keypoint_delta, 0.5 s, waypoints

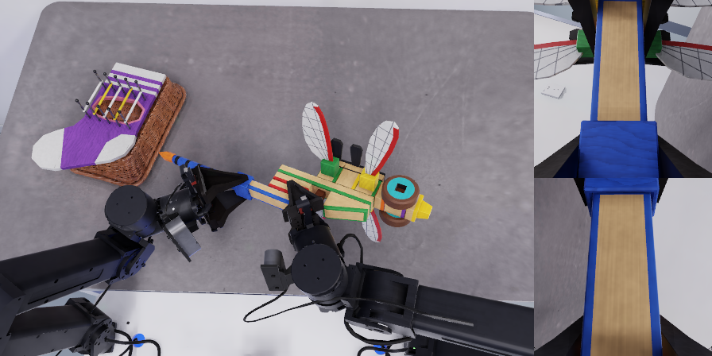R 45 601 234, -28 26 92, -16 -96 22, 31. L -37 618 252, 95 -9 31, 16 96 -21, 40. Camera 824, 0 92 39, 100 0 0

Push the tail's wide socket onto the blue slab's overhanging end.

R499500500495486502500515495 L514495493500484496506514490
